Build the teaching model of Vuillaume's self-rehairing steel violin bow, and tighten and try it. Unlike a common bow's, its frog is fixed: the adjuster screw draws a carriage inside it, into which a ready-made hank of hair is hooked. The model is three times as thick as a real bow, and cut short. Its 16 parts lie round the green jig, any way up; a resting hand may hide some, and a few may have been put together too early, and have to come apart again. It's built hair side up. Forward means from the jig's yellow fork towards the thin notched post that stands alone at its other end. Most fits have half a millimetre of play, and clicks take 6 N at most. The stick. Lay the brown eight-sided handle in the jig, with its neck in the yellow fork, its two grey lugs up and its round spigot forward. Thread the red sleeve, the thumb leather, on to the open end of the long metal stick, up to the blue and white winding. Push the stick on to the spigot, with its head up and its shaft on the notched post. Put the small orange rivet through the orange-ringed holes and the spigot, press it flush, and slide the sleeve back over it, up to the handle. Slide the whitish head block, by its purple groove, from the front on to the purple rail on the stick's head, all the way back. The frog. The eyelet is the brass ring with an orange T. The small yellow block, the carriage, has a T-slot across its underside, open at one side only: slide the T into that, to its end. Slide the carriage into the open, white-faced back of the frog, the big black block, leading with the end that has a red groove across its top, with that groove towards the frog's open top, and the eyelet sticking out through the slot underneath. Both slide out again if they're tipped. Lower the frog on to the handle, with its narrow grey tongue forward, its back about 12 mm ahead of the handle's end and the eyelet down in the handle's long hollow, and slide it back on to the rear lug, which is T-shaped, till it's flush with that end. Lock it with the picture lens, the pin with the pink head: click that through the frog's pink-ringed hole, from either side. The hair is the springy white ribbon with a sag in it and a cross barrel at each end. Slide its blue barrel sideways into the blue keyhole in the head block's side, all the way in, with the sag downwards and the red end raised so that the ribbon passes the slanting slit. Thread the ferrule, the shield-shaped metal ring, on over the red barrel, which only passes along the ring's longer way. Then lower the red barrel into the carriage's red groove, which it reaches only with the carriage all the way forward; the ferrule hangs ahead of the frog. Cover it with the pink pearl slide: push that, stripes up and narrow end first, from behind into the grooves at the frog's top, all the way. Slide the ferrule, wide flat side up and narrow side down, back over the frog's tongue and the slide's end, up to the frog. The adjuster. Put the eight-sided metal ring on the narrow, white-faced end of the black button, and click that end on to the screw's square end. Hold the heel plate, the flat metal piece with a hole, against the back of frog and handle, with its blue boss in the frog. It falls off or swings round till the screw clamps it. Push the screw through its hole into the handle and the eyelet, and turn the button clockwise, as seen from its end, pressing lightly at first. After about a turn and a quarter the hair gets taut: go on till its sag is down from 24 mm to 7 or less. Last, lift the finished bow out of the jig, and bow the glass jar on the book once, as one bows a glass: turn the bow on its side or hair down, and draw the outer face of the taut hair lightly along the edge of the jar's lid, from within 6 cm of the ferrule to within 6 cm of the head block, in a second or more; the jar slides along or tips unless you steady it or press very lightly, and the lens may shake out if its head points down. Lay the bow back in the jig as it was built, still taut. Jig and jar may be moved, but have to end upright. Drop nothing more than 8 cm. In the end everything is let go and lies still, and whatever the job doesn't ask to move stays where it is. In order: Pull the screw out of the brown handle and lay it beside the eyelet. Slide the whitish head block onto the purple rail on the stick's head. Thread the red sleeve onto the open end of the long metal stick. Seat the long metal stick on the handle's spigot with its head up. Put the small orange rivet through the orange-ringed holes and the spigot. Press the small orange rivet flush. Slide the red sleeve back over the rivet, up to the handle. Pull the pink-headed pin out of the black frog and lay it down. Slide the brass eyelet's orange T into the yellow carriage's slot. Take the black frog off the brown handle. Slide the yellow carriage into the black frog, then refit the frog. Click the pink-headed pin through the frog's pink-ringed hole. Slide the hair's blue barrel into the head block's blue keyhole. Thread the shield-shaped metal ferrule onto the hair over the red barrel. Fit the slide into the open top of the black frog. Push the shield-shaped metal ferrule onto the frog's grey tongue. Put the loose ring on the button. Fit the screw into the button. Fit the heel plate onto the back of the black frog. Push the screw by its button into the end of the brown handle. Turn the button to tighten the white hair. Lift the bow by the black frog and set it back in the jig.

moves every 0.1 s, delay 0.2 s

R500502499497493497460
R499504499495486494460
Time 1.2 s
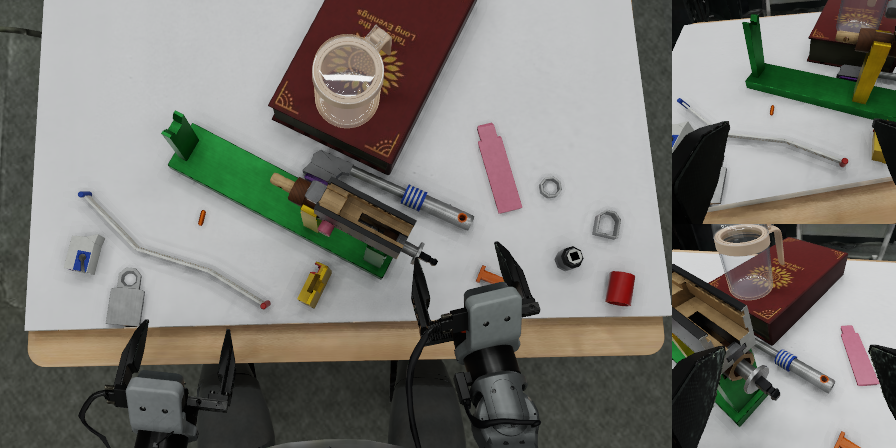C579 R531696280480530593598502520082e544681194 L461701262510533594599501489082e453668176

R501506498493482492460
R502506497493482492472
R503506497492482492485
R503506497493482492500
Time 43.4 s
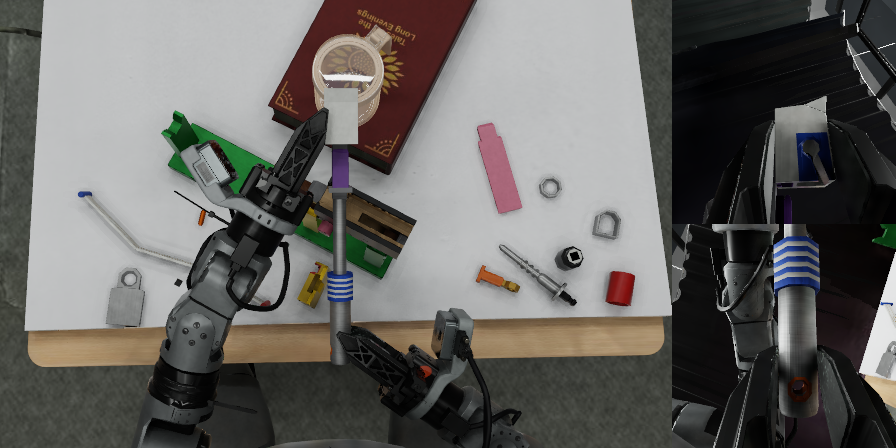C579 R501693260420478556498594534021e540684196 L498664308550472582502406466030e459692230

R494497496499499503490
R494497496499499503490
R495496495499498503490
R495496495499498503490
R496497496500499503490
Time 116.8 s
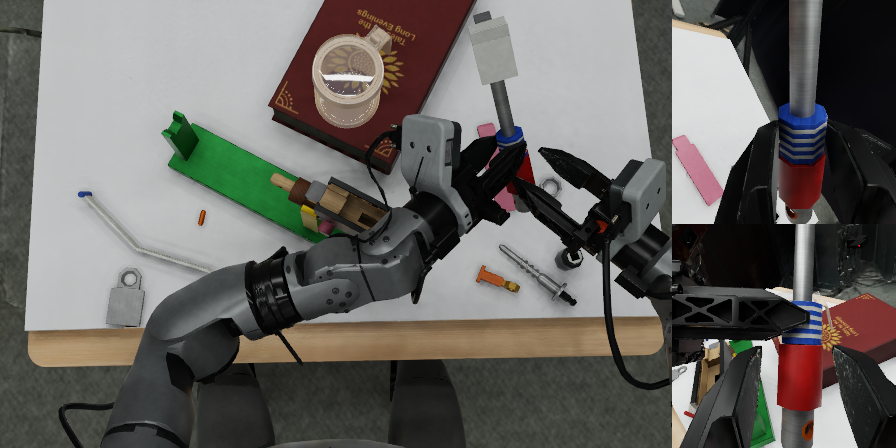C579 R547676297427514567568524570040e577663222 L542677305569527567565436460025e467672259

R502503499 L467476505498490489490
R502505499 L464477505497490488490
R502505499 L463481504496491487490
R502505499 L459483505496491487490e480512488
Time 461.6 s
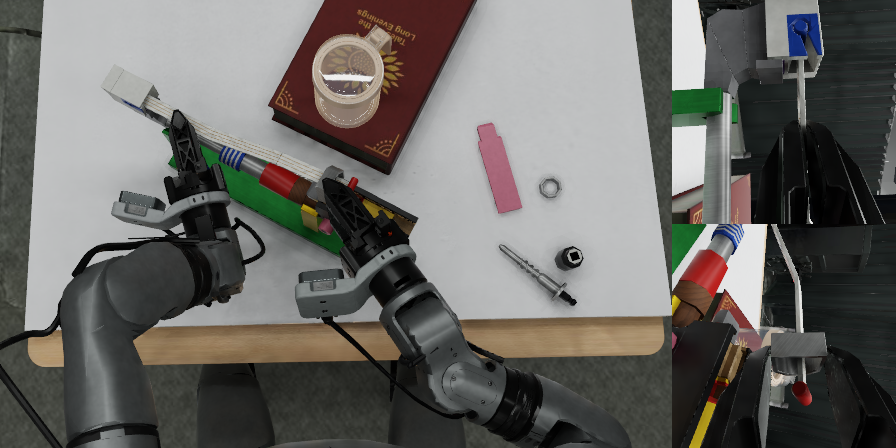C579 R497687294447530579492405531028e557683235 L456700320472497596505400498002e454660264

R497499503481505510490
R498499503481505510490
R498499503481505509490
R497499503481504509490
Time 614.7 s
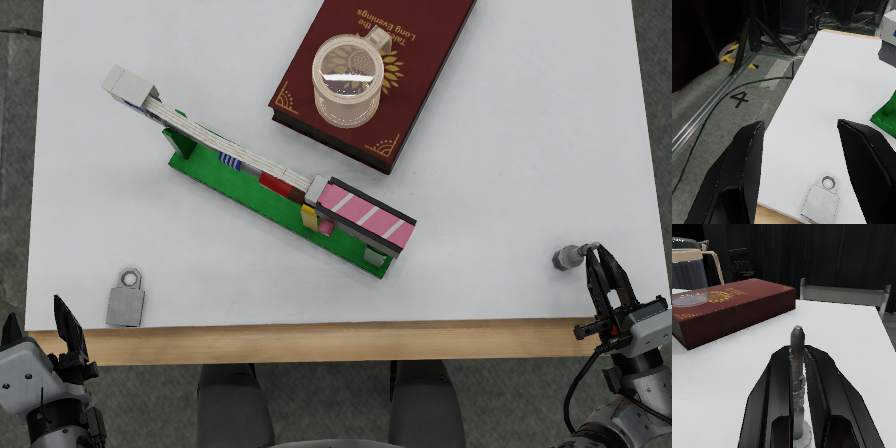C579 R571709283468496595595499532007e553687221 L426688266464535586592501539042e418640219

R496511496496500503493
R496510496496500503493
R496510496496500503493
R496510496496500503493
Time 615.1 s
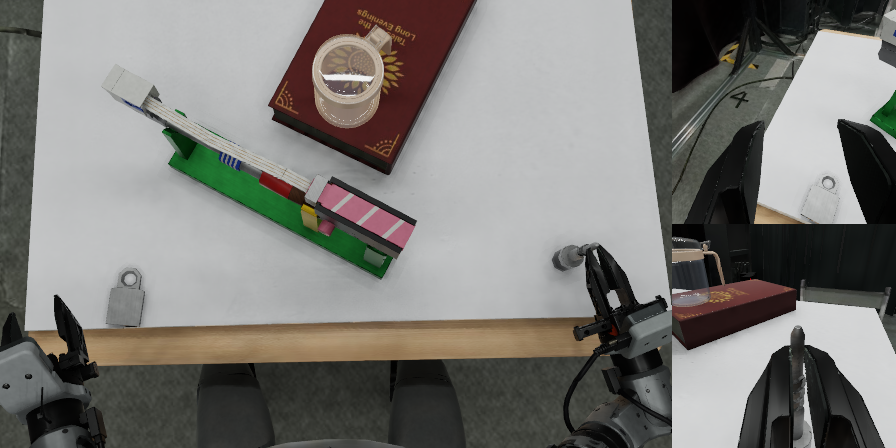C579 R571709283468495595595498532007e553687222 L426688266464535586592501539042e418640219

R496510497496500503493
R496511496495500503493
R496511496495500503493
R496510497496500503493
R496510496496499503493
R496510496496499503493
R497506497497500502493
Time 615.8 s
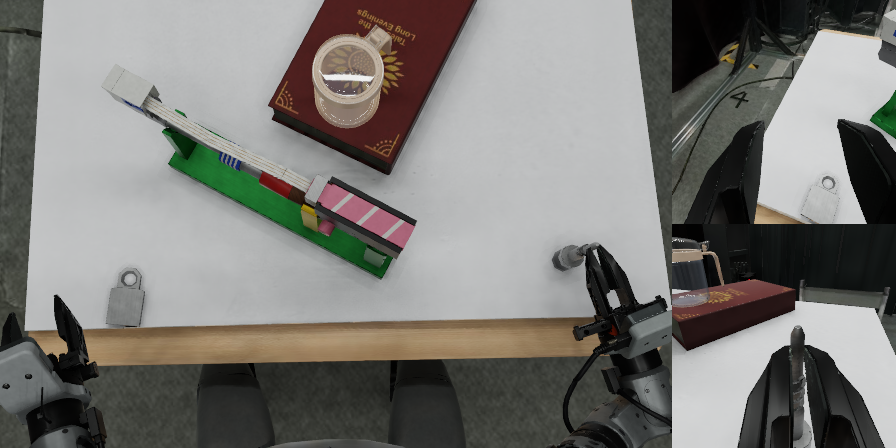C579 R571709283468495595595498532007e553687221 L426688266464535586592501539042e418640219

R499503499499501501493
R498503499
R498505498
R498505498
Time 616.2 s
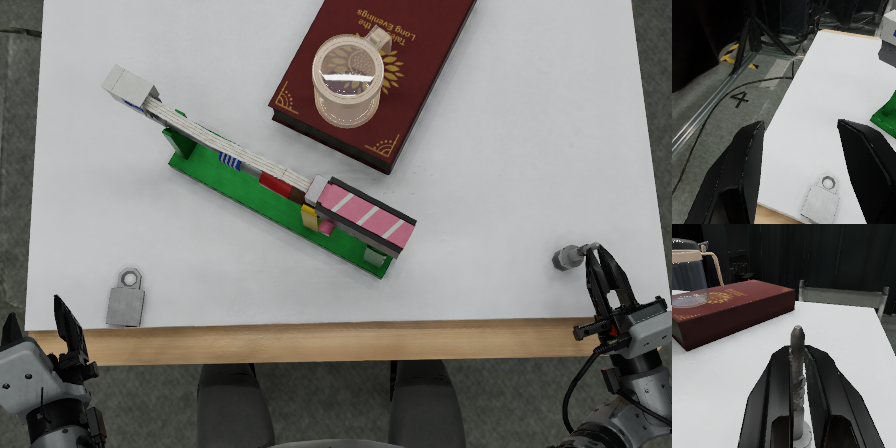C579 R571709283469495595595499531007e553687221 L426688266464535586592501539042e418640219

R498505498
R498505498
R498505498498500502493
R498505498498500502493
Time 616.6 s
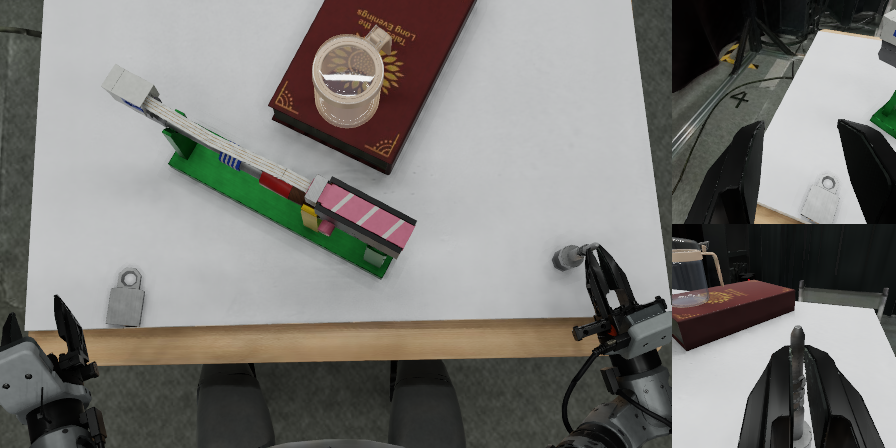C579 R571709283469495595595498531007e553687221 L426688266464535586592501539042e418640219

R498505498498500502493
R498505498497500502493
R498505498497500502493
R498504499
R497504499
R497504498
R497504498
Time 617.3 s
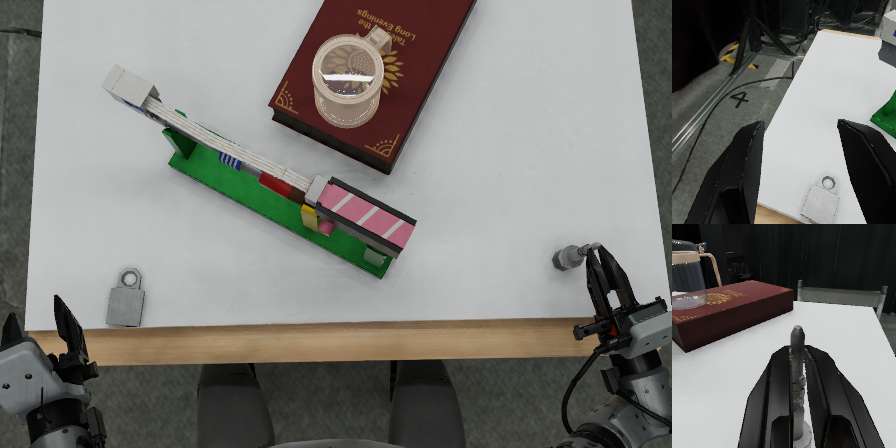C579 R571709283470495595595500530007e553687221 L426688266464535586592501539042e418640219

R497504499
R497504499
R497504498
R497504498
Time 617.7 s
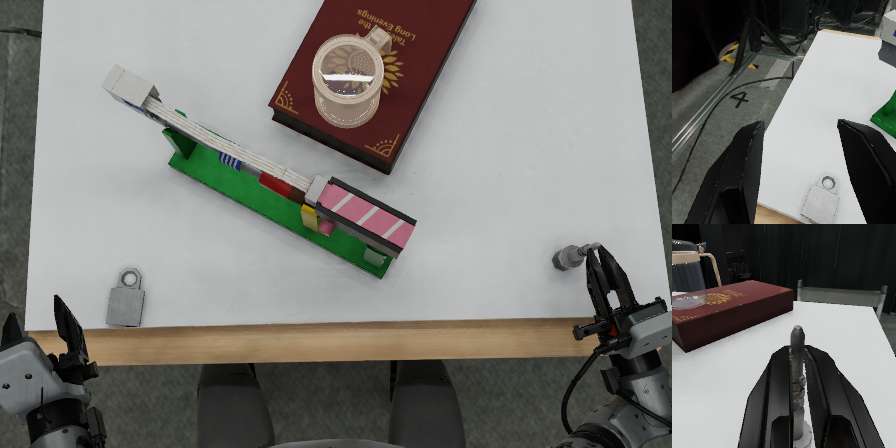C579 R571709283470495595595500530007e553687221 L426688266464535586592501539042e418640219

R497504498
R497504499
R497504499
R497504498
R497504498
R497504498
R497504499
R497504499499499500514
R498504499499499500513
R499503499499499500509
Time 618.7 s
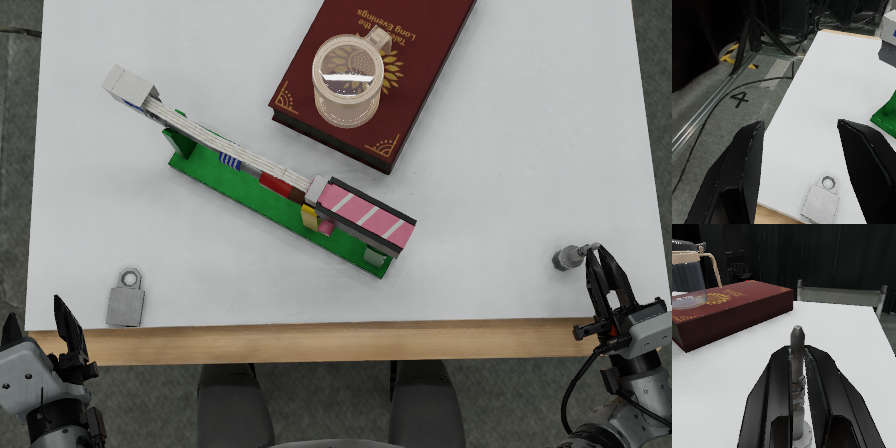C579 R571710283470496595595500530010e553687221 L426688266464535586592501539042e418640219

hold
R500498501
R500498501
R500498501
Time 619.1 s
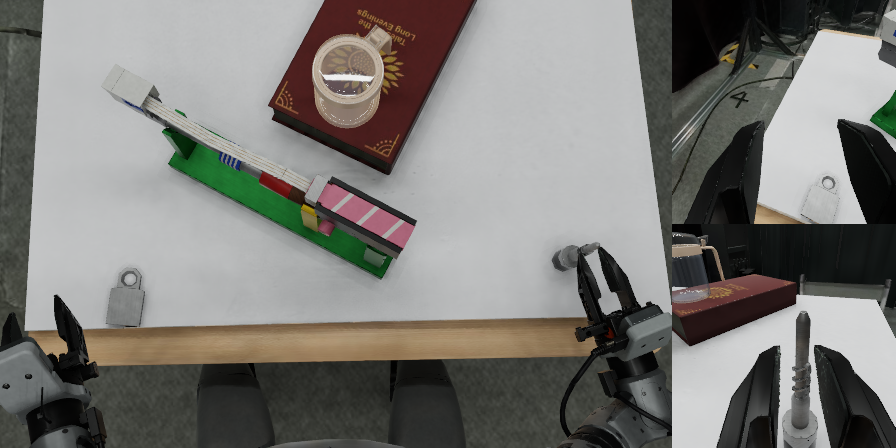C579 R571711283469497595595501531019e553687221 L426688266464535586592501539042e418640219

R500498501
R500498501
R500498501
R500498501
R500498501
R500498501
R500498501
R500498501
R500498501
R500498501
R500498501
R500498501
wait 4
R500499504
R499499507
R499499506
R499501506
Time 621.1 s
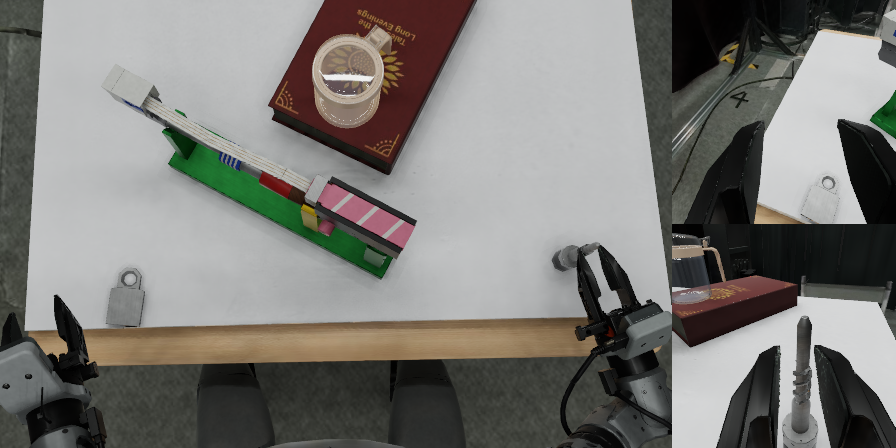C579 R570710284468496595595500532019e553687221 L426688266464535586592501538042e418640219

R498500507
R498500507
R498501503
R498501502
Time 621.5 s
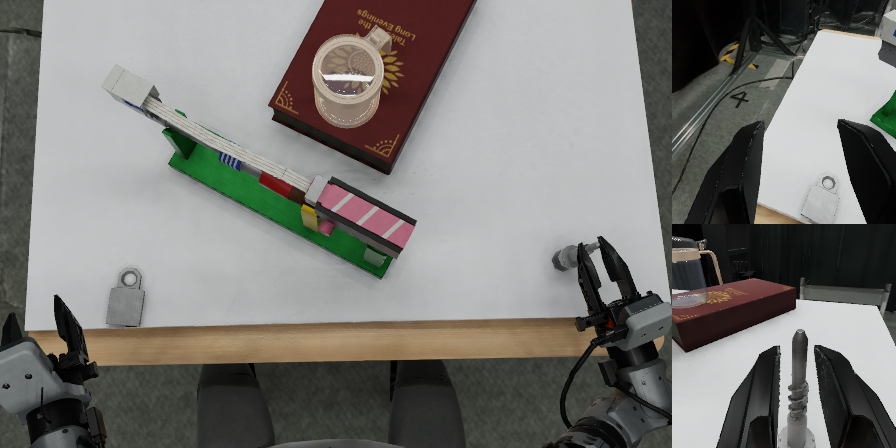C579 R570710286469496595595500531019e553687222 L426688266464535586592501538042e418640219

R499501501500500500480
R499501501500500500480
R499501501499500500493
R499501501499500500493
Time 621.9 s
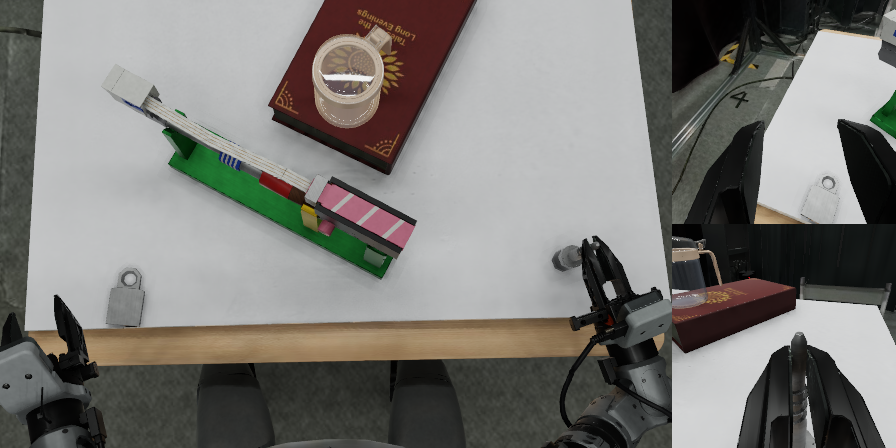C579 R570710286469496595595500531008e553687222 L426688266464535586592501538042e418640219

R499501500499500500493
R498502500
R498502500
R498502500
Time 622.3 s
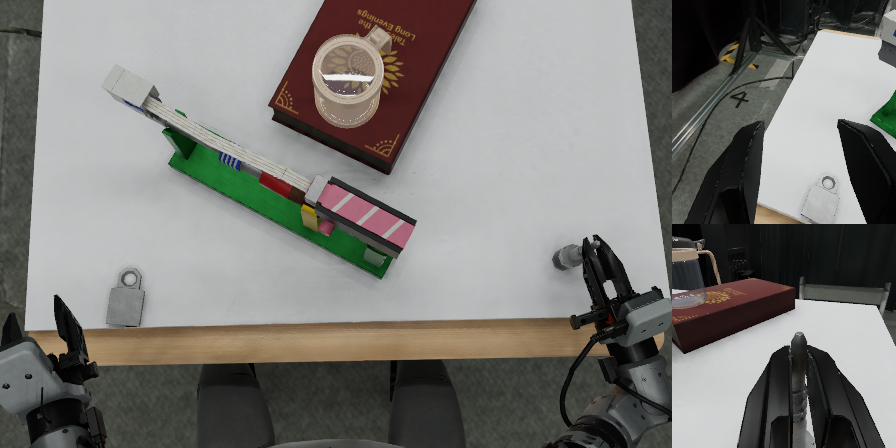C579 R570710286469497595595500531008e553687222 L426688266464535586592501538042e418640219

R499502500
R499502500
R499502500
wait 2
R499491500
R499481499
R498472500
R498469503
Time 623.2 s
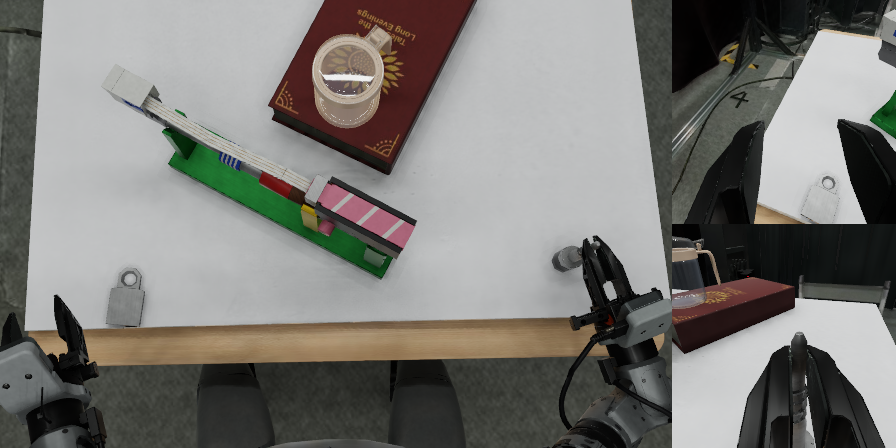C579 R571708285470498595595501530008e552688219 L426688266464535586592501538042e418640219

R499478503
R500489502
R500497501
hold
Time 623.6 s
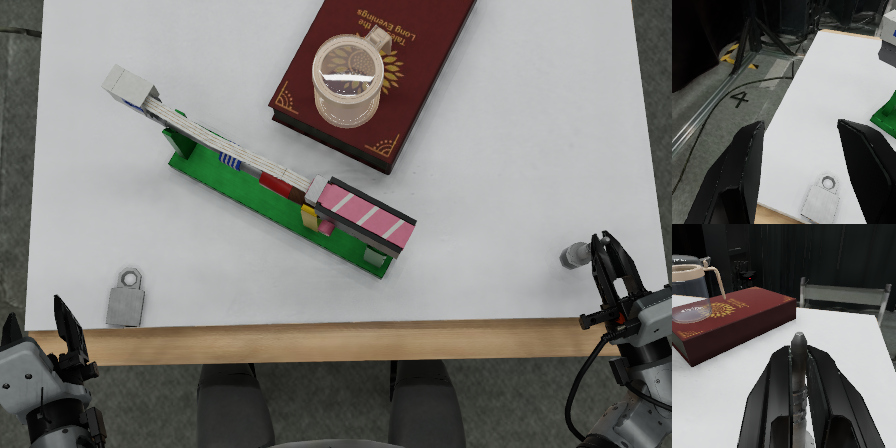C579 R570701286468498595595500532008e551688214 L426688266464535586592501538042e418640219

R501498500
R501498500
R501498500
hold
R501498500
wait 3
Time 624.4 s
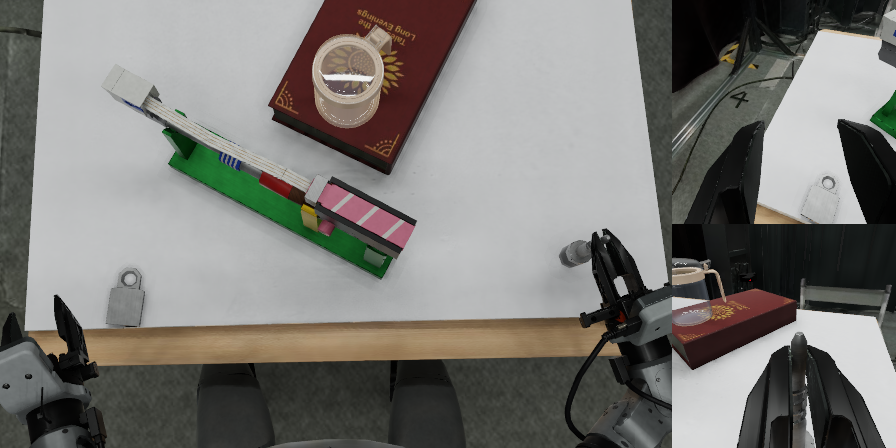C579 R570700286468498595595500532008e551687213 L426688266464535586592501538042e418640219

hold
R497502500494498496493
R493504501488497492493
R488507503483495489493
R486507505482494489493
R486508504481494489493
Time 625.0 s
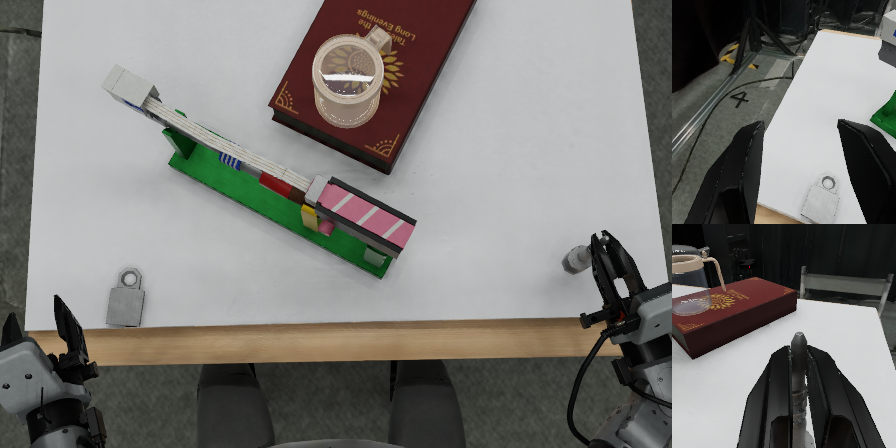C579 R569701286467510594594498533008e552686211 L426688266464535586592501538042e418640219

R486509503481495489493
R486510503481495488493
R486510503481495488493
R487512502481496488493
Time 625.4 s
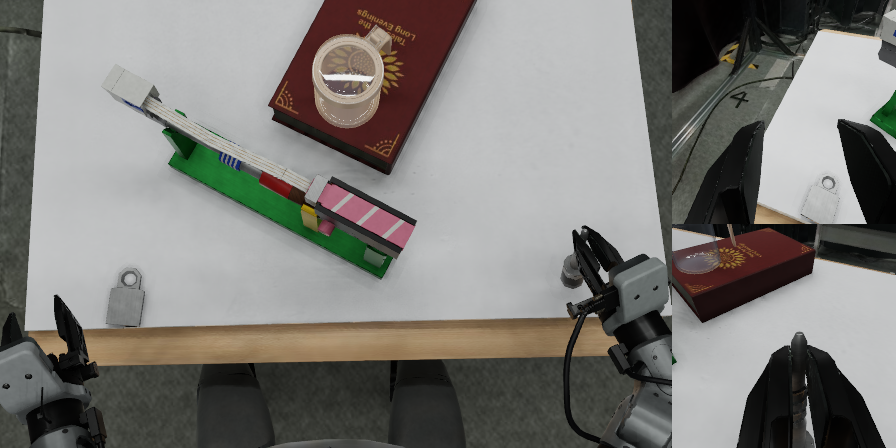C579 R564703288464532588592494540008e555685209 L426688266464535586592501538042e418640219

R487513502481496488493
R487513503481496488493
R488514502481496488493
R488516501481497488493
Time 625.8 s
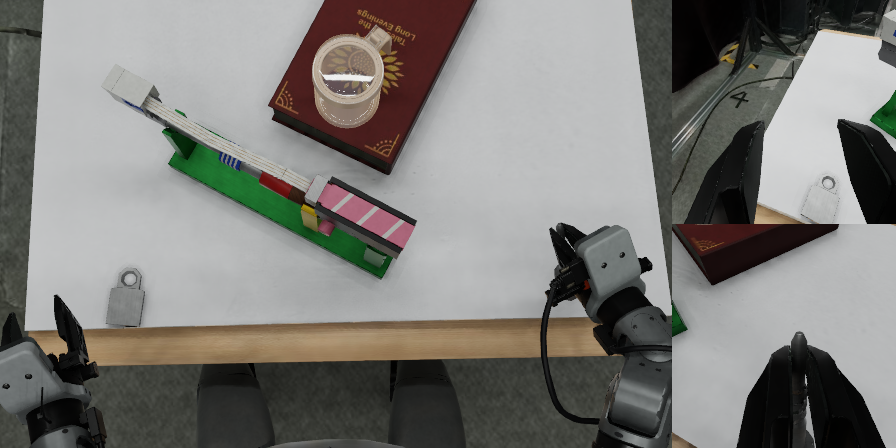C579 R559706289464555576588492547008e560682212 L426688266464535586592501538042e418640219

R490517501481497488493
R490518501481497487493
R491520500480497487493
R492523499480497487493
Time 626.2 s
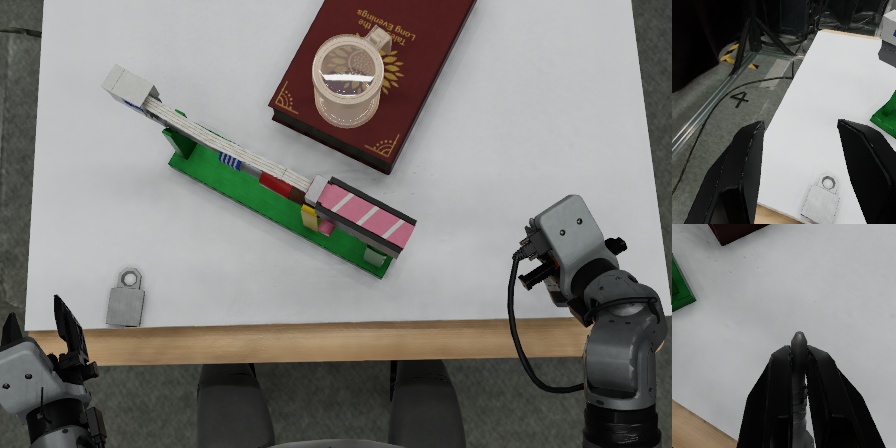C579 R553711291469576557583493555008e564680223 L426688266464535586592501538042e418640219

R494524499480498487493
R495525499480498487493
R496526500481498486493
R497528500481498486493
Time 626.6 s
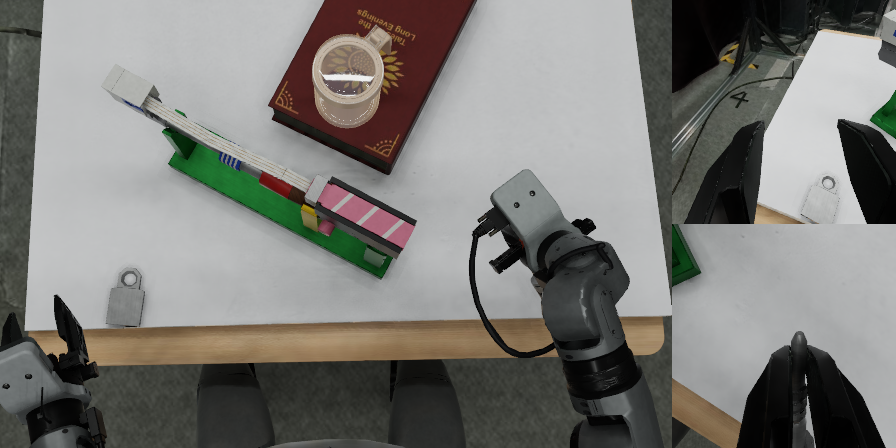C579 R548717291476589539579495561008e564678234 L426688266464535586592501538042e418640219

R497528500481497486493
R499527499482497487493
R502523500486498488493
R503519501489499490493
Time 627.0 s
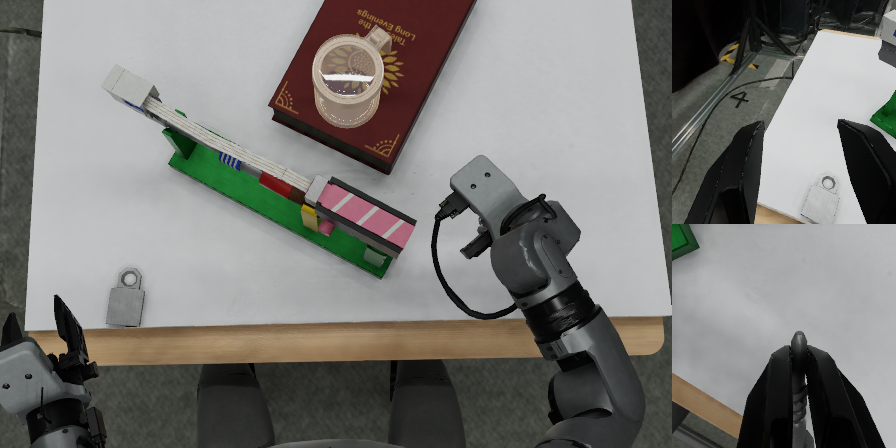C579 R544726292487598517575499566008e559676246 L426688266464535586592501538042e418640219

R504512503493499492493
R506508504497500495493
R506506505500500497493
R504505507502500498493
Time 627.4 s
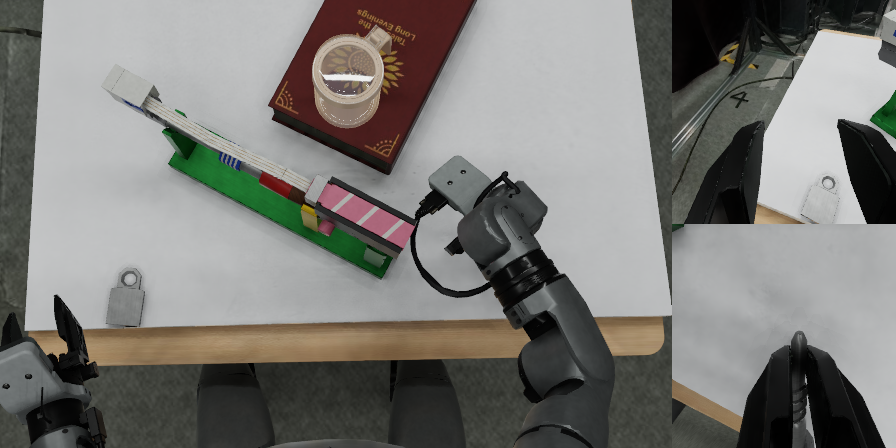C579 R543734290495600501574503567008e552675253 L426688266464535586592501538042e418640219

R504505507502500498493
R504504507502500498493
R505505506502500498493
R505502507502500498493
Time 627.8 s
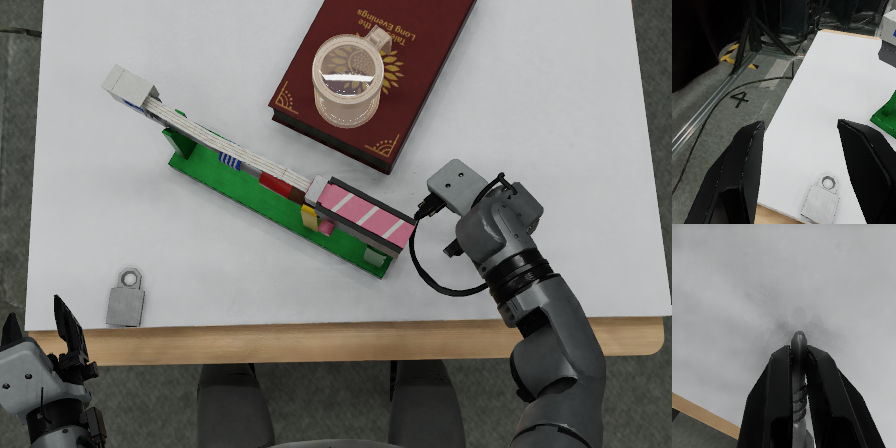C579 R543737290495600501573503568008e551676253 L426688266464535586592501538042e418640219

R504500507502501498493
R504498506502501497493
R504498506502500498493
R504497506
